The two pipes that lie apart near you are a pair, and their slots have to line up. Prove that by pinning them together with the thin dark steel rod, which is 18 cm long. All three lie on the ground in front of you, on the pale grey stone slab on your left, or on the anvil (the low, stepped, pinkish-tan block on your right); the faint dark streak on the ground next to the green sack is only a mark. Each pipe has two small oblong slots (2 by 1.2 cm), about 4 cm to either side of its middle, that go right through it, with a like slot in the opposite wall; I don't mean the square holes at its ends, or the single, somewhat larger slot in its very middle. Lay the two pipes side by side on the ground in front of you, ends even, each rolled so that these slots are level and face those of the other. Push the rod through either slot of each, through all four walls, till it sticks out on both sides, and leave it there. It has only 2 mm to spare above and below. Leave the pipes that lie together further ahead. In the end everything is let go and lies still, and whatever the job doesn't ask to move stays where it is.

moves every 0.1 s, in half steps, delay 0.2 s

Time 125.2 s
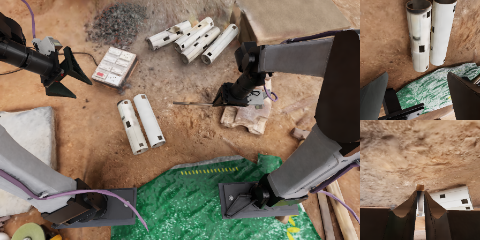C568 R531636324482598494501494400009 L418612324542589517582455535078

R438462593509444511492
R454468568507456509492
R462474555507464509492
R468476534506476508492
R474480525506482508492
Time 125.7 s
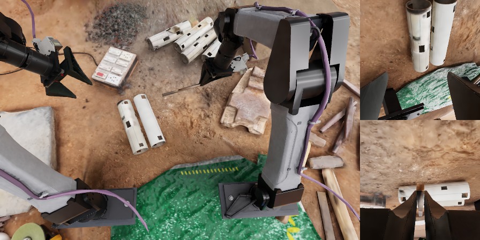C568 R521632341483598489531495405009 L418612324542589517582455535078

R480482513503488508492
R485484509503492508492
R488484507502494506492
R486484505502496506492
R486484505502498506492
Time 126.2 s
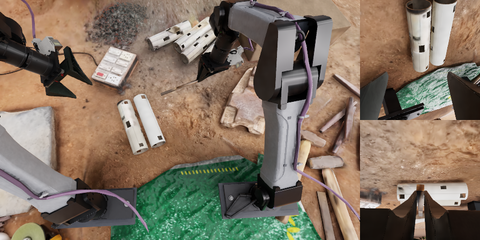C568 R519631344483598489539496408009 L418612324542589517582455535078

R486486505502498506492
R488486504502498506492
R491490502502498506492
R494494499
R497496500
